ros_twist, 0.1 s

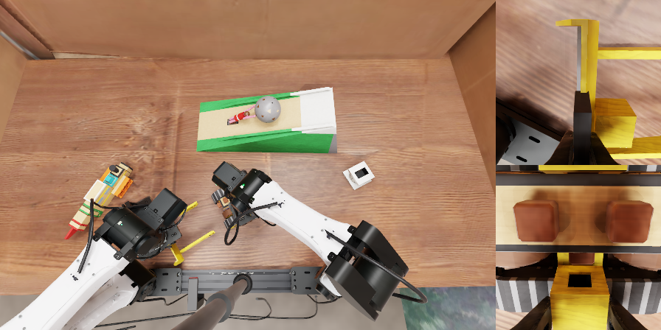R 183 -41 72, 0 1 -100, 46 -89 -1, 32. L 111 182 113, 5 5 -100, 54 -84 -2, 8. Camera 53 -33 850, 33 0 -95, -1 -100 0

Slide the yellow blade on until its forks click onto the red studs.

right_twist: {linear: {x: 0.000, y: 0.000, z: 0.000}, angular: {x: 0.00, y: 0.00, z: 0.00}}
right_gripper: {position: 0.000}
left_twist: {linear: {x: 0.000, y: 0.000, z: 0.000}, angular: {x: 0.00, y: 0.00, z: 0.00}}
left_gripper: {position: 0.000}
